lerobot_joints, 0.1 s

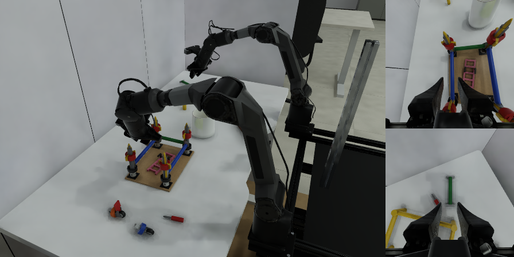R joints -6 120 -93 -13 39 23, 513 -405 76, 46 -19 -87, -39 -92 0, 33. L joints 2 108 -85 -34 61 107, 422 214 108, 21 -48 -85, -98 -5 -21, 31. Camera -31 842 643, 34 -77 -55, -91 -41 0
{"right_j1.pos": -6.1, "right_j2.pos": 119.9, "right_j3.pos": -93.3, "right_j4.pos": -12.5, "right_j5.pos": 39.1, "right_j6.pos": 23.2, "right_grip.pos": 33, "left_j1.pos": 1.5, "left_j2.pos": 108.3, "left_j3.pos": -84.6, "left_j4.pos": -33.9, "left_j5.pos": 61.0, "left_j6.pos": 107.2, "left_grip.pos": 31}

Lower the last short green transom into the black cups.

{"right_j1.pos": -6.2, "right_j2.pos": 120.3, "right_j3.pos": -92.7, "right_j4.pos": -12.6, "right_j5.pos": 38.5, "right_j6.pos": 23.8, "right_grip.pos": 32, "left_j1.pos": 1.5, "left_j2.pos": 108.3, "left_j3.pos": -84.6, "left_j4.pos": -33.9, "left_j5.pos": 61.0, "left_j6.pos": 107.2, "left_grip.pos": 33}
